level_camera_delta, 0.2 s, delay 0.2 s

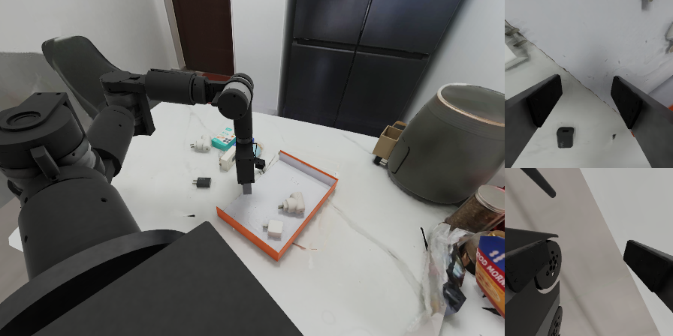R 404 1036 -266, 16 97 17, 69 2 -72, 86. L -15 554 478, 4 100 -7, 3 -7 -100, 57. Base. Head 50 46. Camera 607, 0 72 70, 100 0 0

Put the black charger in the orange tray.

R500500500500500500500 L386508533506508502499 B500500500
